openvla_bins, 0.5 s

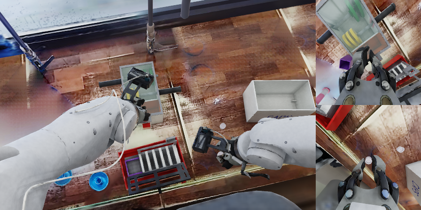R 195 153 850, -24 27 93, 39 -85 35, 19. L -51 13 861, 22 -9 97, 90 39 -17, 0. Camera 898, 0 -38 -92

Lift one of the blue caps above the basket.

128 128 128 128 128 128 0 108 135 93 128 128 128 0
